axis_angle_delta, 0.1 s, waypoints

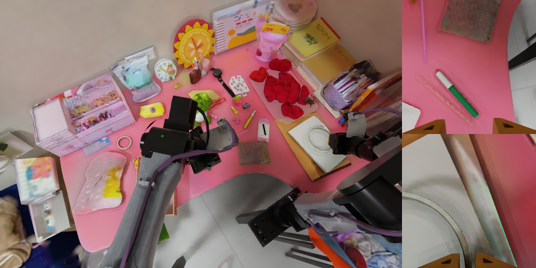R 104 -526 51, 52 -29 -80, -50 -86 -2, 4. L 252 -116 162, -10 -56 -83, -98 18 0, 24. Camera 115 10 702, 34 -21 -92, -52 -85 0

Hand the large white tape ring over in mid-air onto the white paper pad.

right position: 0.8 -0.4 -1.2; rotation: -0.90 -0.15 0.42 1.0; gripper: 0.0
left position: 0.0 0.0 0.0; rotation: 0.45 0.01 0.89 0.8
